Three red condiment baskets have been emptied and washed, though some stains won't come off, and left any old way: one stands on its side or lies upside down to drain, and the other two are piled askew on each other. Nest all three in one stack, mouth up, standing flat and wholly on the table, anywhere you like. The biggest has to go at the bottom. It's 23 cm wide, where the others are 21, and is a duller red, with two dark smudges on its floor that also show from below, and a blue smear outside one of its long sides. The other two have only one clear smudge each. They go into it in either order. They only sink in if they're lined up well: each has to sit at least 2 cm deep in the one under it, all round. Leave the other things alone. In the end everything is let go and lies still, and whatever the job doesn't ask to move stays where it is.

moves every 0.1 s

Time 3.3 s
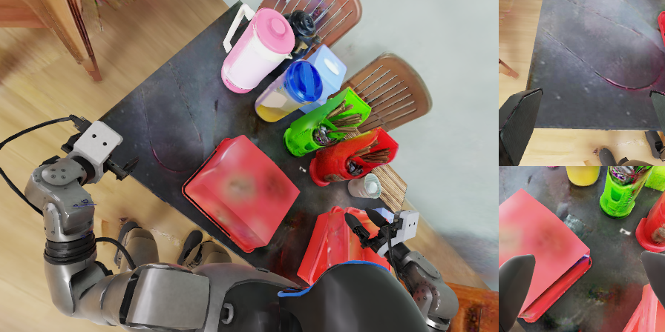C558 R630602256487564575599504514082e624580185 L499642290548560564582494443082e490627222

R501502501502499497460 L503502501500502504460
R502503502503497495460 L506503501500505508460
R501507504505494490460 L512505502501510515460
R500509506507491487460 L514506503502513520460
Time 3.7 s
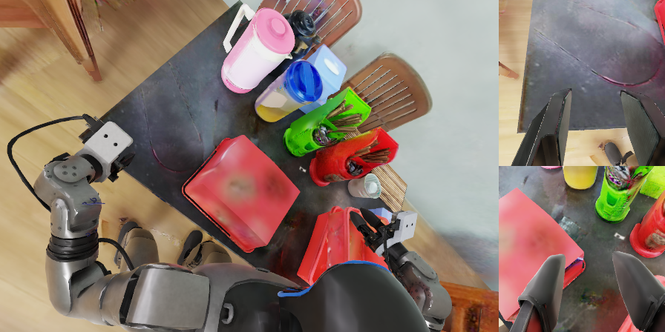C558 R631603257488562577599499516037e624582183 L501643290549563561579499439037e489627222

R500512506509488481463 L519509503504517526464
R499513507510486478479 L523512503505520529480
R497515505510484475500 L526513503509523531500
R496516504510483473500 L527513503511524530500
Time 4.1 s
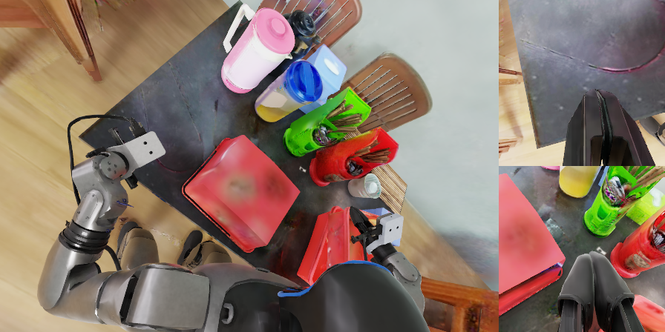C558 R632608258491554584591470529000e621586179 L510648291539575554555528421000e486624225

R494516501509482472500 L528511504515526528500
R491517499508481472500 L528510504516527527500
R490518496507481472500 L527510503519529525500
R489519495506481471500 L526510502520530523500
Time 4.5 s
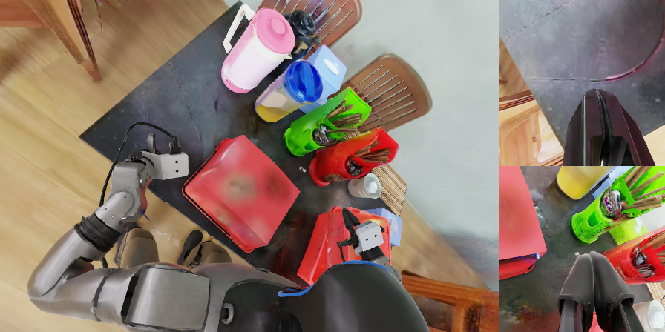C558 R631613258491548587569440541000e618591175 L520652291534575556515555418000e483622228

R489521493505482471500 L525511501520531520500
R488523491504482471500 L525512501520531519500
R486525488503482472500 L524511501521532516500
R484527487502481473500 L524511500520533514500
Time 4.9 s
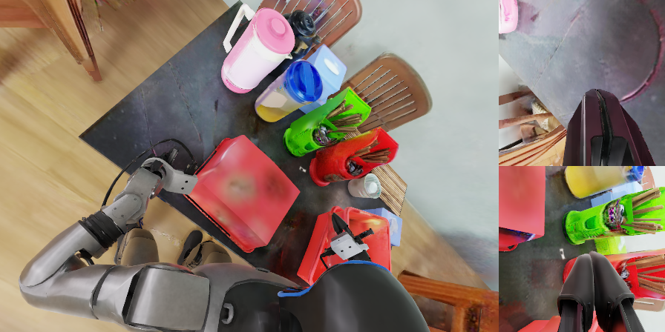C558 R629620255491546588535419546000e615595172 L528656291541569560474571435000e482620230

R484530485501481474500 L522511499519534510500
R483533484500481475500 L523511498518535508500
R483538483499482476500 L520512497516535505500
R482542483497483478500 L520513496513535504500
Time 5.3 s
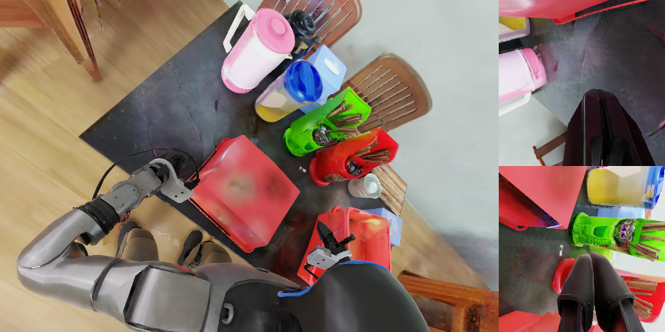C558 R625631249488549586500413549000e611600171 L537659291560560553448579468000e481617236

R481547483496484480500 L518515496510533502500
R481549483496485482500 L517515498508532500500
R482550484495488486500 L513517498505529500500
R483551485495490489500 L511518497502526501500
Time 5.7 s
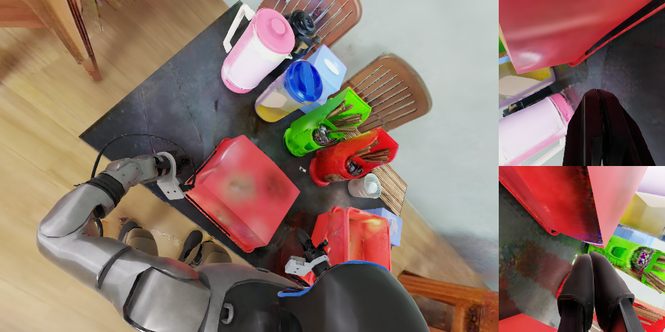C558 R620648244486555582475418551000e607607170 L544663291577554533443582499000e486617246

R486546487496494493500 L508516498500521501500
R490543489497497495500 L506513499499518501500
R491536490497499498500 L504512499498514502500
R491530492 L503509500498511503500
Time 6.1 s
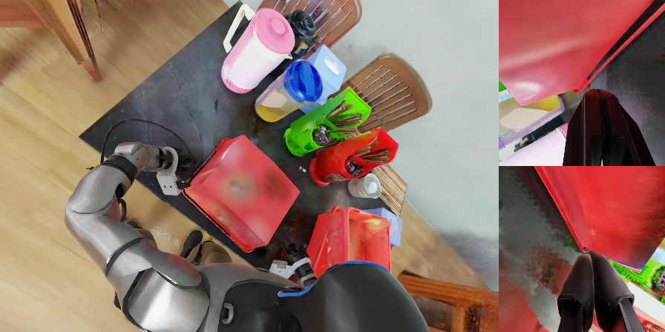C558 R618662240487559579469422554000e603612172 L547667291582554516444582510000e492617254

R491521494 L500506501499507503500
R491515496499499500500 L500503502499505502500
R492507498 L500501502
R494501500 L499500503
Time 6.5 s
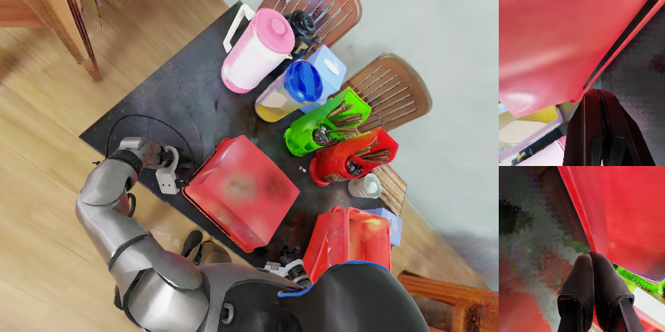C558 R616668238488561578469423555000e602614172 L547669290582556509443581512000e495616257

R495499501 L499498504
R495498502 L500498504
R495498502 L501497505
R495498501 L501498504
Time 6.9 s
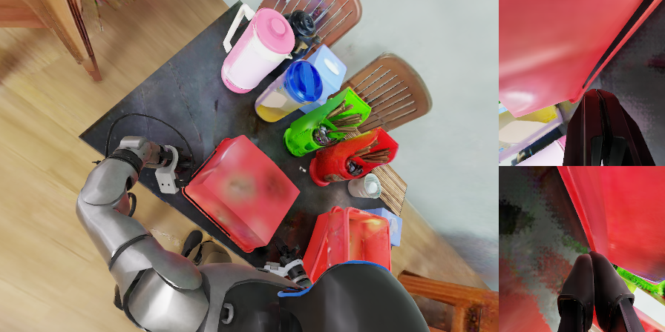C558 R616668238488561578468423555000e602614172 L547669290582557509443581512000e495616257

R496498501 L501498502
R498499501
R499499501
hold
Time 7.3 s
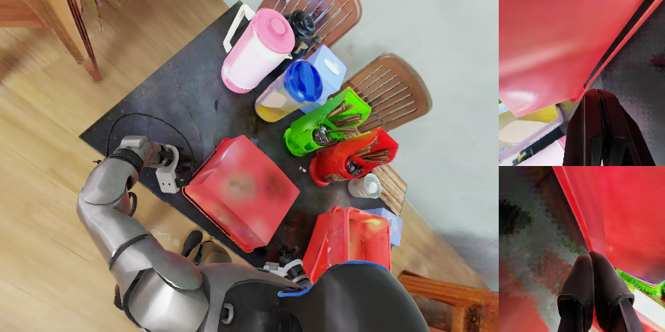C558 R615668239487561578468423555000e602614172 L548669291582557509443581513000e495616257

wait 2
R495497502 L502498496
R491494504 L505496492
R487495507 L510495490
R486498509 L515494491
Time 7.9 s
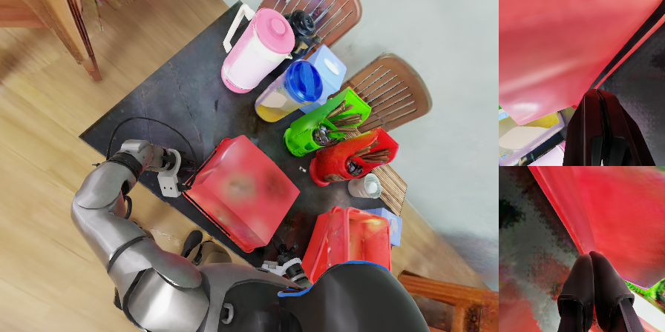C558 R612666240487560579468422554000e601614172 L549668287581558508441580513000e494617255

R487500509 L515496492
R489500509 L514497492
R491501507 L513497493
R492501506 L511497494
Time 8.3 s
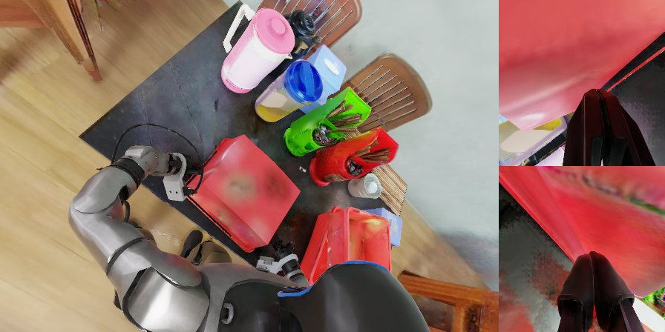C558 R610666243489561579469423555000e599615172 L552668286580559511440579514000e493618254

R491501505 L511497493499500497500
R490500505 L511497492498501497500
R490500504 L511497491498502496500
R490500504501497502500 L510497491497502496500
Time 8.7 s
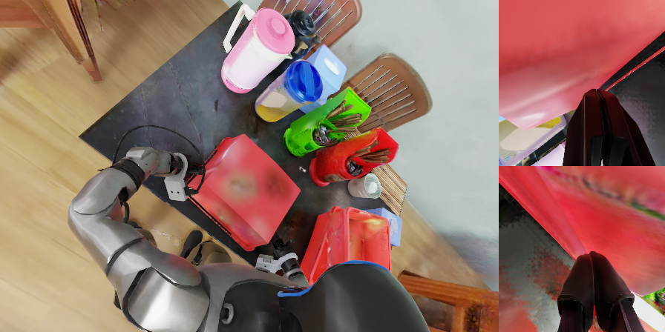C558 R610666243491561579468423556000e599616172 L552668287579560513439578514000e493618253

R490499503501497502500 L510497491497502496500
R490499503501497502500 L510497490497502496500
R490499503501497502500 L510497490497502496500
R491500503501497502500 L510497490497502496500
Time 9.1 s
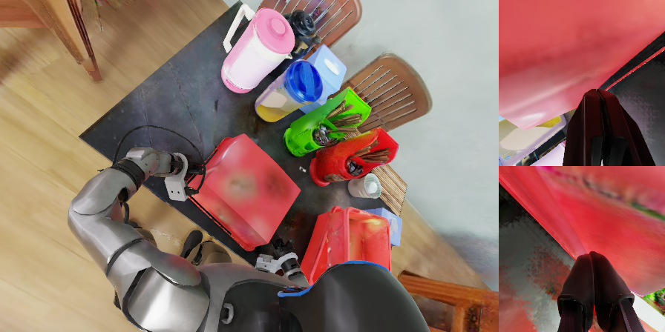C558 R610666244491561579468423556000e599616172 L552668287579560514439578514000e493618253

R491499503501497502500 L510497490497503495500
R490499503501497502500 L510497490496503495500
R488500504501497503500 L512497488496503495500
R486499506501497502500 L514497486497503496500
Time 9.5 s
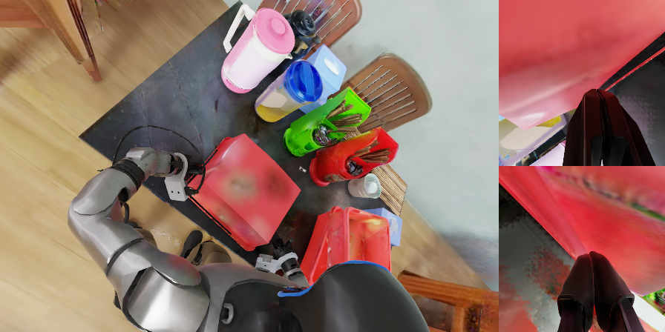C558 R610666244492561579469424556000e598616172 L552668287579559514439578514000e493618253

R485499507501497503500 L513497487497502497500
R483499507501496503500 L514498486497503496500
R482496506500497505500 L513494486493501496500
R482492505499499507500 L512490486490499497500
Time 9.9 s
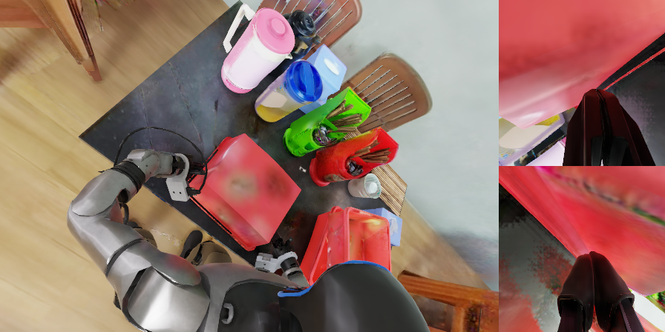C558 R611666244495564577469426559000e598616172 L552668287577561516437577511000e493618252

R481484506497500512500 L512483486485497497500
R482476509498501515500 L512476486483496496500
R482470509496500518500 L511469488479495495500
R482465510495500520500 L511464488476496495500
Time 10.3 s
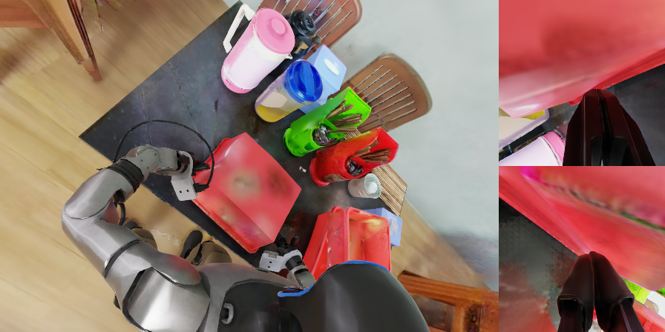C558 R610661243492570571484429569000e600614171 L552662287574566513435575490000e491617252

R482461510494498523500 L511461488474498494500
R483458512494498526500 L512458489473499492500
R483458512494500527500 L512458488472498491500
R483458513495502527500 L511460489471497491500
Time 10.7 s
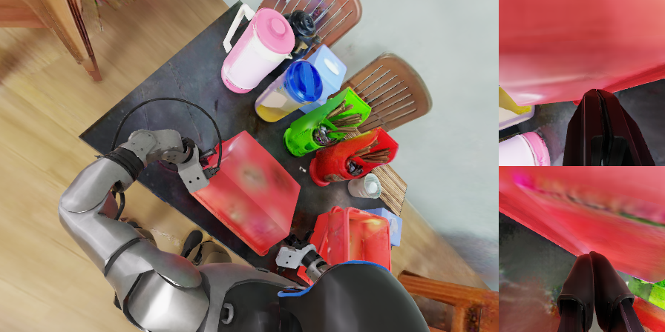C558 R610651244477577560505439579000e609609173 L551651287574568500438568462000e490613255

R483459513495504528500 L511463491469494492500
R484461513495505528500 L512464491467494491500
R485463514495505529500 L512467491466493491500
R485466514496505530500 L513470491466493490500
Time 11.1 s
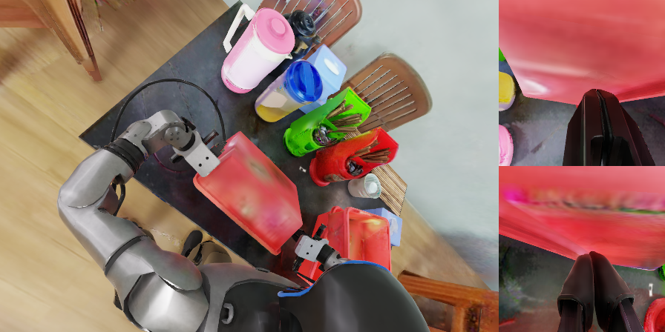C558 R609644246465576554529454584000e615606176 L550643287576564489446553434000e490610257

R485468514497506531500 L514472492466493490500
R485471513498507532500 L515473492467493488500
R485473513500507532500 L516476492467493488500
R486475513501508531500 L517478490467494487500
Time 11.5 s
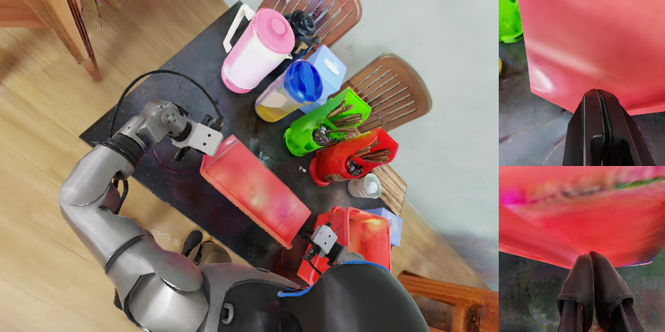C558 R609638249448565555558480579000e618605179 L550637290584552483467523408000e490609258

R487477514501509532500 L518481489467494488500
R487479514501510533500 L517484488467495488500
R488481514502511535500 L517487487467495489500
R486483512502511536500 L518489486466495489500
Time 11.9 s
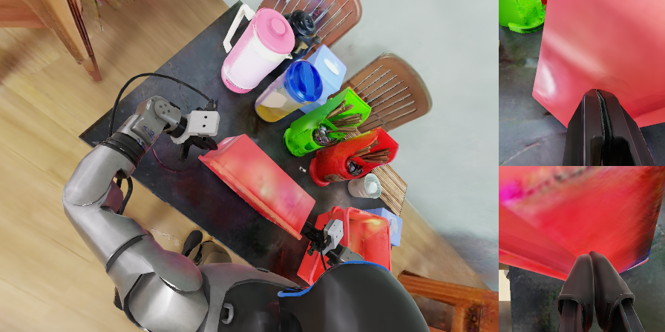C558 R610637252443549565578508562000e617608180 L551634293591540485488491401000e491610259

R487484512504512539500 L518491486466495489500
R487485512505513541500 L518492486465496489500
R487485512507512543500 L518492486466496488500
R487486511507510544500 L519493486466496488500
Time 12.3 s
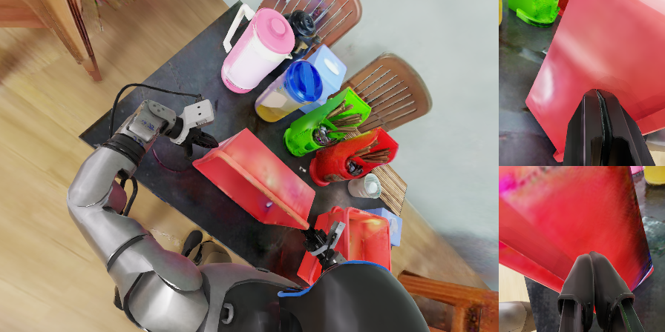C558 R611637254446527580582539542000e613614180 L551635295595531491503462407000e492611258

R488486511506507542500 L519492486466497489500
R489486511504505541500 L520491486465498489500
R489487511502502539500 L520491486466498489500
R489488510500500538500 L522489487467498489500
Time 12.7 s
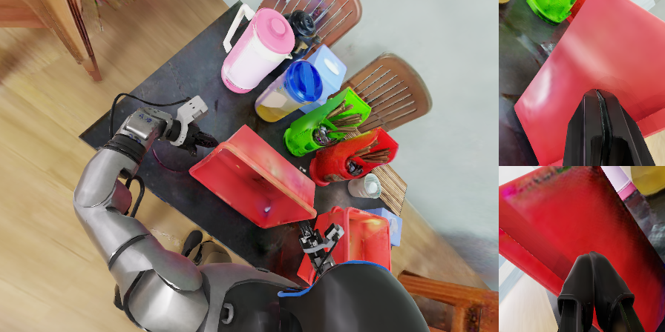C558 R613636258457502590562573528000e609619182 L552636297597524499516431430000e494613259

R488491510498498534500 L522488488470498491500
R488493509497497531500 L521489489472499492500
R487494508497496526500 L521489488476500492500
R487495508497496523500 L521490488478501493500
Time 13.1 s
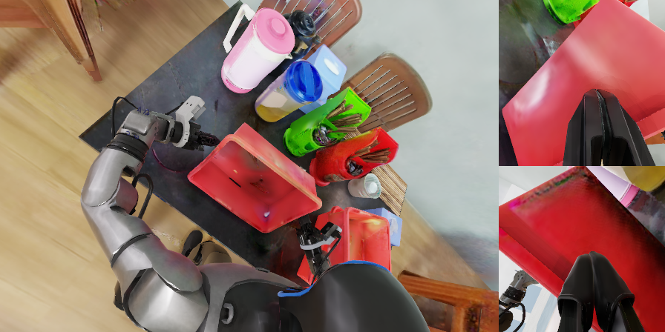C558 R615636260464494593539590520000e609621185 L554638299597524505523415452000e496614259

R486496507497496518500 L520489487482502493500
R486496507498496515500 L520489486484503493500
R485496505499494512500 L519489485487505493500
R485495505500494510500 L518490484489506493500
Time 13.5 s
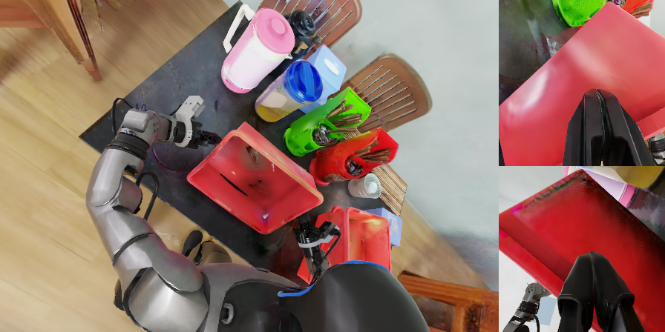C558 R616637261469494595527595515000e609622186 L555638300596525509527410465000e498615260

R484494504501493507500 L518490483492507492500
R484493504502493505500 L517489483494508492500
R483494503502492504500 L517489482495509492500
R483494503503492504500 L517489482495509492500
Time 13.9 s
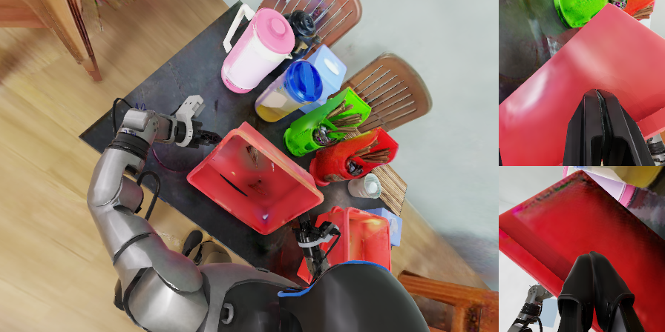C558 R616637262469494595525596514000e609622186 L555638301596526509527410466000e498615260

R483494503503492504500 L517489482495509492500
R483494503503492504500 L517489482495509492500
R483494502502492503500 L517489482495509492500
R483494502502492503500 L516490482495509492500
R484491503502492507500 L516487484492507492500
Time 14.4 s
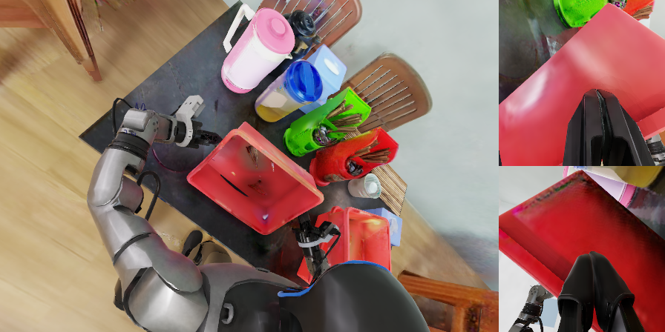C558 R616637262469494595525596514000e609622186 L555638301596525509527410467000e498615260

R486488503501492511500 L515484486489505493500
R487488501501491519500 L513484485483504493500
R488490500501491524500 L512485484480503493500
R488493499500492528500 L511489484477503494500
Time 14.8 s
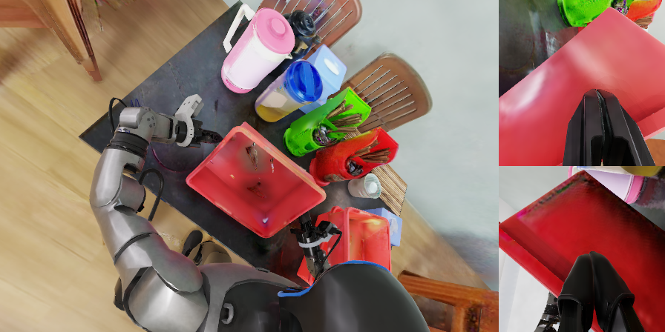C558 R616636261468490594506599513000e610622187 L555637301596527510528406483000e499615260

R487495498499492529500e496510513 L510490484477502495500
R487499498498492526500e493512514 L509495484478502497500
R488502499498493524500 L510495483480503497500
R492506503497495516500 L513501486483503500500
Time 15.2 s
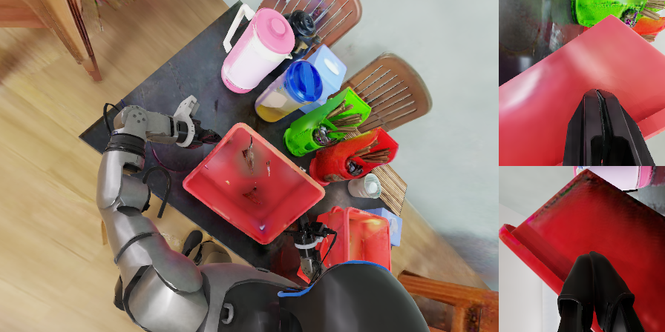C558 R615637260470484594480597510000e609625190 L554638301594531511531405505000e500616260

R495509508496498511500 L515504489486502501500
R499512515495500503500 L517507496490500503500
R501515520494502498500 L520508500493499505500
R503517523493503492500e492512519 L522512504495498506500
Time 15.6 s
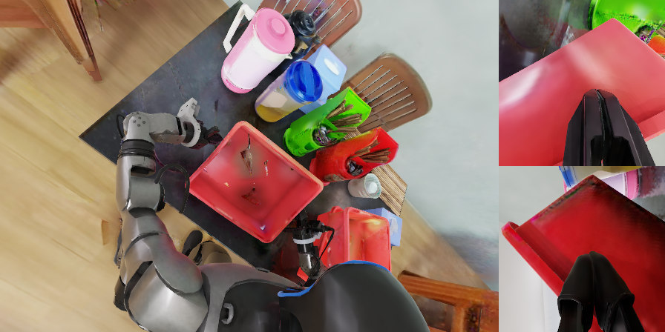C558 R619643264477491597477597504000e609626194 L557642303590540514537410523000e507619260

R504519523491504489500e490512519 L523516506495496507500
R502521519488502488500 L521521502496496507500
R501523515486501487500 L520523500497496506500e521507496
R498522513486500488500 L518522498498496503500e519509493
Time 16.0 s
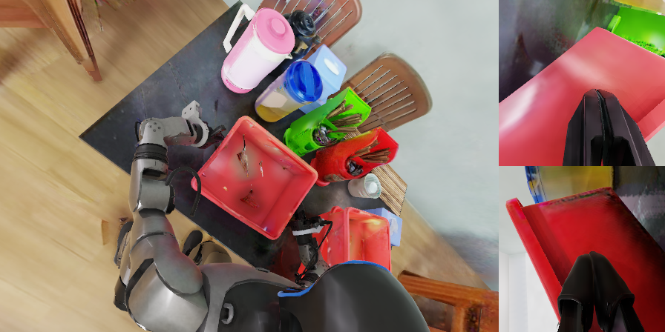C558 R623651269485510598491599489000e606629198 L561651307584550522542415533000e512621259

R495521513487499489500 L516521497498495501500
R492518511489497491500 L512519496498495500500
R492517509490496493500 L511518495497495500500
R490512508492496495500e496504510 L511513494498497499500
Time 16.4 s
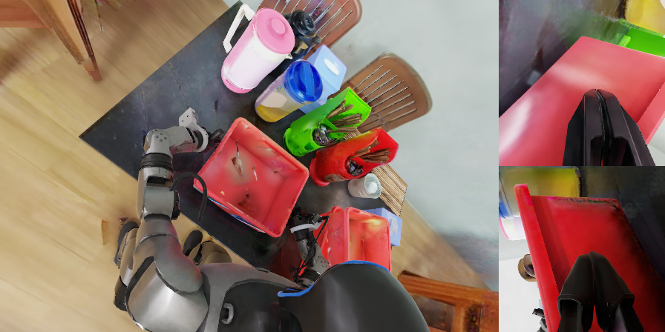C558 R624659271489527596502596473000e606630199 L562659308579553530539418541000e515623257

R490510507494496496500e495504509 L512510493499498499500
R490505506497496497500 L512505493499501498500
R491503506498495498500 L512502493500502498500
R490499506500495500500 L512500492500504498500
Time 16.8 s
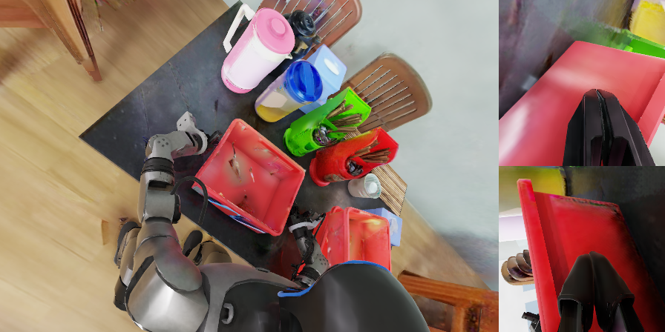C558 R624662271490533594506594467000e605630200 L562662308578553533537418545000e516625255

R490499506501496501500 L511498492500505498500
R490498505501496501500 L511498491500505499500
R490498505501496501500 L511499491500505499500
R490498505501496501500 L511498492501505499500
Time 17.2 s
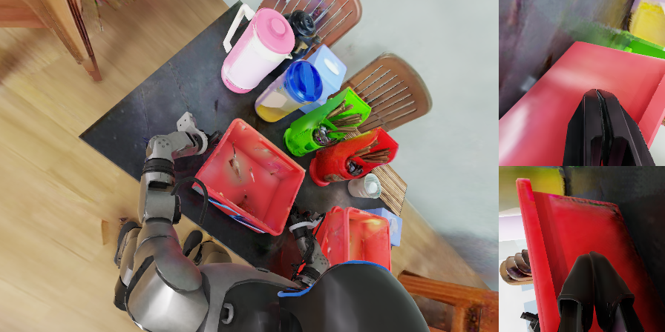C558 R624662271490534593507594467000e605630200 L562662309577553534536418545000e516625255

R490498505501496501500 L511498491500506498500
R490498505501496501500 L511498491500506498500
R490498505501497501500 L510498491500506499500
R490498505501497501500 L510498491500506499500
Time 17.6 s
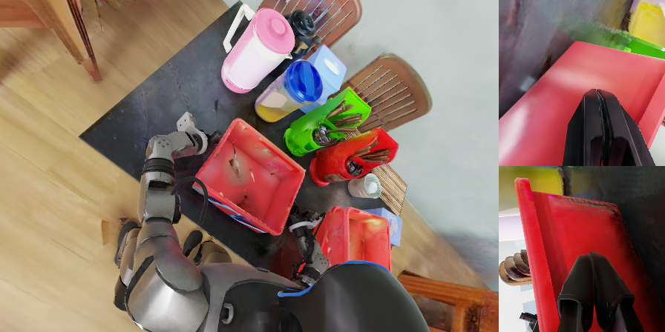C558 R624662271490535593507594466000e605630200 L562662309578553534536418545000e516625255

R490497505502496502500 L510498491500506499500
R490497504502496502500 L510498491500506499500
R490497504502496502500 L510498491500505499500
R490497505502496502500 L510498492500505499500
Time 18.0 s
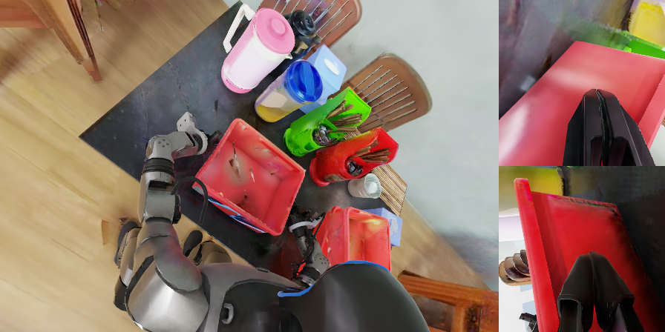C558 R624662271490535593507594466000e605630200 L562662309578553534536418545000e516625255

R490497505502496502500 L510498492500505499500
R490497505502497502500 L510498492500505499500
R490497505502497501500 L510498491500505499500
R495498503501498501500 L505499496500502499500
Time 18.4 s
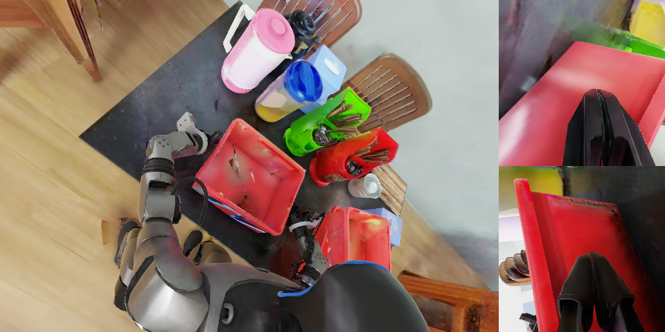C558 R624662271490535593507594466000e605630200 L562662309577553534537418545000e516625255

R499499500500500500500 L500499500500500499500
R499496495502500498500 L496498500
R499492490504501496500 L492497500
R500483482508502491500 L485493501502501498500
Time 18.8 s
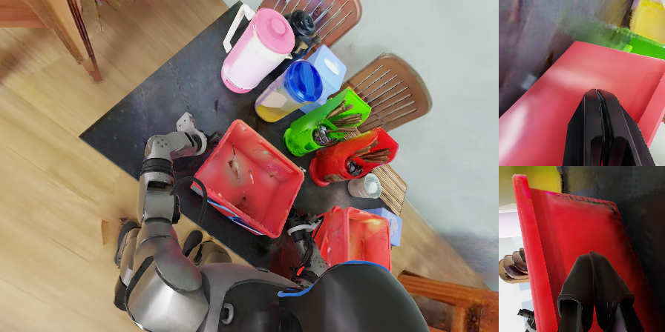C558 R623662268489534593509594467000e603630197 L561661308579552533536418544000e515625255

R502477477511504488500 L475490504503501499500
R503469468512505482500 L468488506504500499540
R504462463512506479500 L467486507505500499540
R506455458511507474540 L468486505505500499540
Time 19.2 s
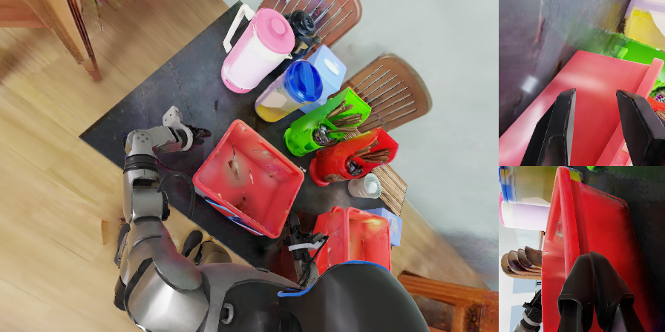C558 R622653255499524597524594477005e594628184 L551659309579551534536416541037e510624255

R508454455509508473540 L468485505504500499540
R510454452505507470536 L470486504504499499538
R512454451502506469516 L471486503503499499523
R515456451497504467500 L478489502503499499508
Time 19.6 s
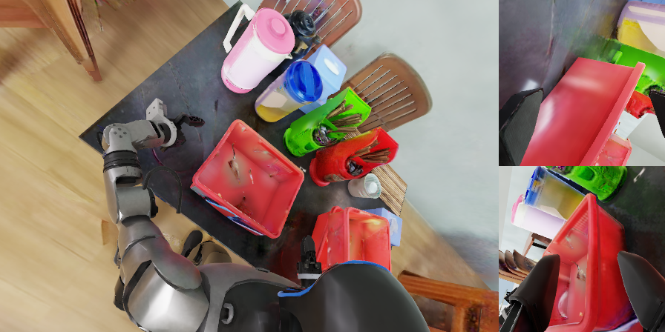C558 R623641240511518598547586479045e585620172 L542655310579550536536415539081e504622256

R517457451494503467500 L482490503503499499500
R520460451489500466500 L490495502
R522462451486499466500 L493496502
R526466453482498467500 L496498502
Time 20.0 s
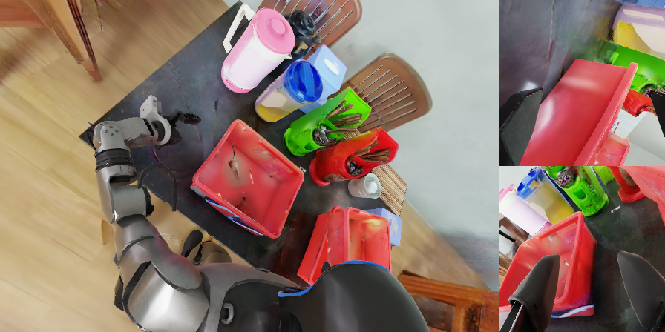C558 R630627221519524595576557470045e581607164 L538653310579549537535414537081e502621256

R528468454479497467500 L496498502
R531473455476496468500 L496498502
R532477456473495469500 L496498502
R532485463472492473500 L497498502
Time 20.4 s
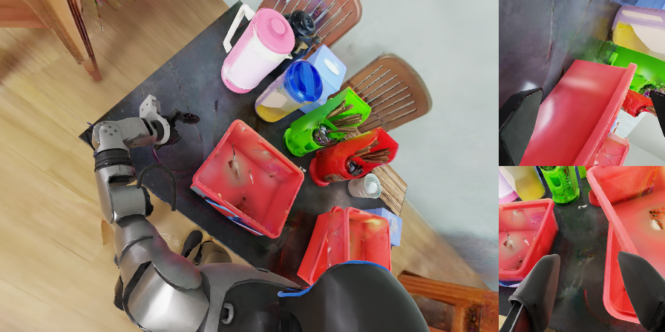C558 R638619208522541588592520467045e584597160 L537653310579548538535414537081e502621256

R532492468471491476500 L498499502
R527502478475490481500
R523508483479491486500
R516509489485493490500
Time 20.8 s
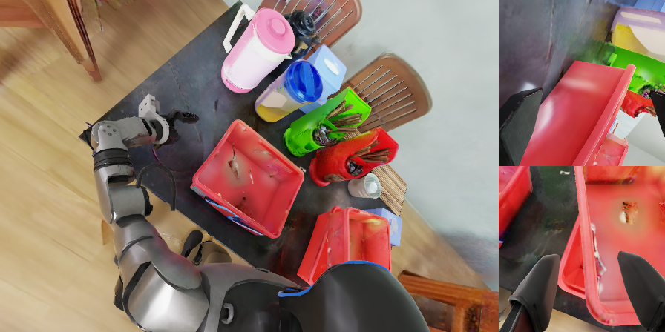C558 R646620203520559578598495479045e591593160 L537653311579548538535414537081e502621256

R512508492489495493500
R507503492493498495500
R506499493496500496500
R505497494497501497500
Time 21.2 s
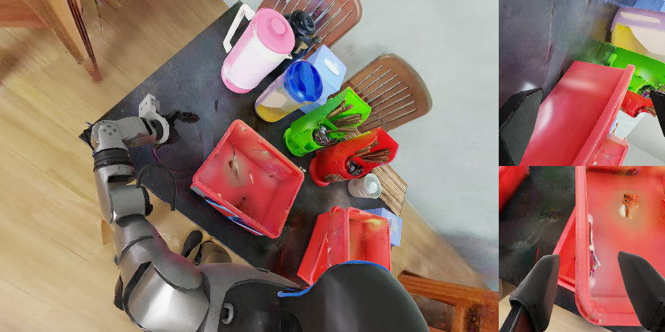C558 R647622203518563575598491484045e593593160 L537653311579548538535414537081e502621256

R505496494498501497500
R504496494498501498500
R504496494498501498500
R504496495498501497500
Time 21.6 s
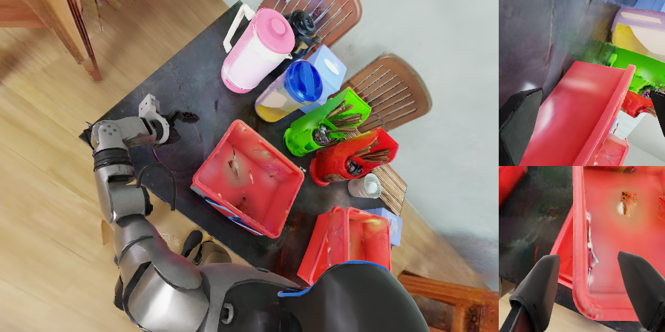C558 R648622202519564574598491483045e593592160 L537653311579548538535414537081e502621256

R503497498
R501498498
hold
hold
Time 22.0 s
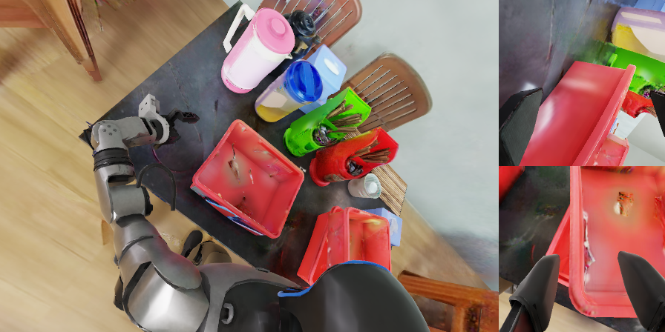C558 R648621201520565574598488483045e593592160 L537653311579548538535414537081e502621256

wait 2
R501508504
R501516507
R501526512501501501500
R501532516
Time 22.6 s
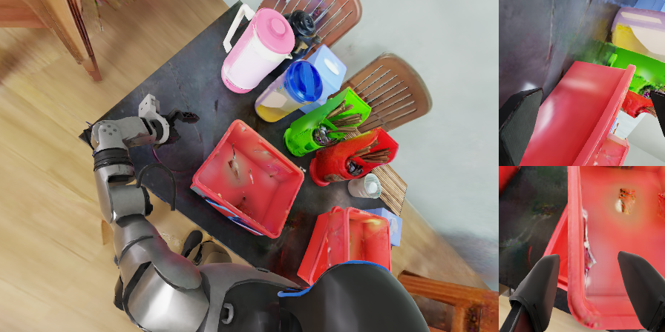C558 R649627203521564574598489482045e594595161 L537653311579548538535414537081e502621256

R500529515
R500523512
R499513507499499501460
R499506504500499501460
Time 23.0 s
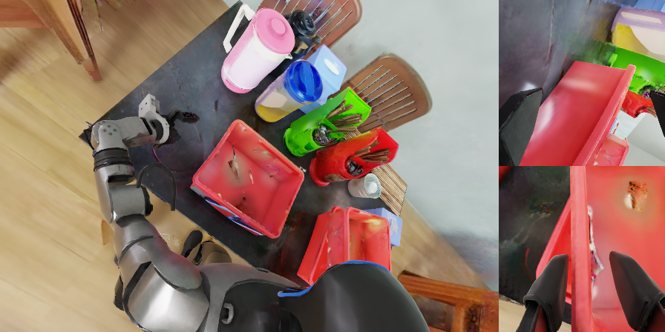C558 R649633206521564573598489481022e595599162 L537653311579548538535414537081e502621256

R499503502500499500468
R499502502500499500488
R498502503
R498502503
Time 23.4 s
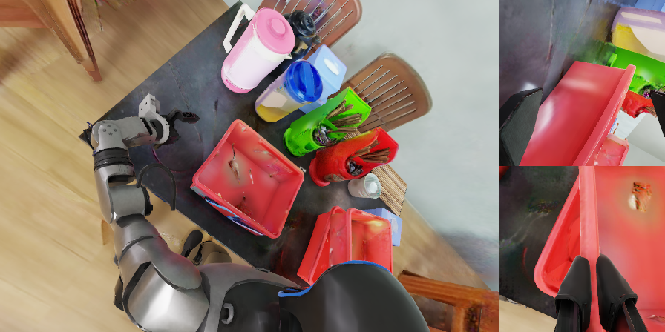C558 R650633206522565573598488481003e595599162 L537653311579548538535414537081e502621256

R498501503
R496495503500498501498
R494488504500497501498
R482484510500489501498
